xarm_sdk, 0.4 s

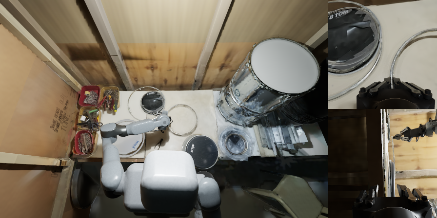R 62 -253 7, 99 10 -7, 7 0 100, 46. L 490 -22 38, 43 -5 -90, -11 -99 0, 6. Camera 59 -26 1381, 35 2 -94, 3 -100 -1
right.set_servo_cartesian([62.4, -253.4, 7.5, 94.0, -0.2, 95.9])
right.set_gripper_position(437)
left.set_servo_cartesian([489.7, -22.4, 37.9, 179.7, -26.0, -6.3])
left.set_gripper_position(60)

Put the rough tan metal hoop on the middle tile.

right.set_servo_cartesian([96.3, -252.4, 10.4, 93.3, 0.0, 95.3])
right.set_gripper_position(434)
left.set_servo_cartesian([487.8, -20.8, 13.2, 179.9, -25.8, -6.4])
left.set_gripper_position(0)
